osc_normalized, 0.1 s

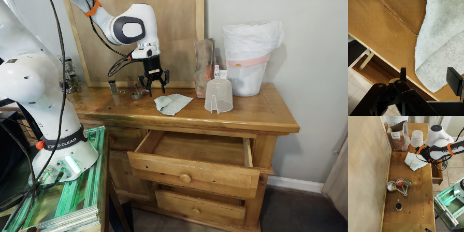R 363 148 91, 3 -1 -100, 99 10 3, 59. Camera 234 -586 355, 23 85 -47, 95 -31 -10

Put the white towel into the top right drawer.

[-0.001, 0.025, -0.014, 0.002, 0.002, -0.032, -0.37]
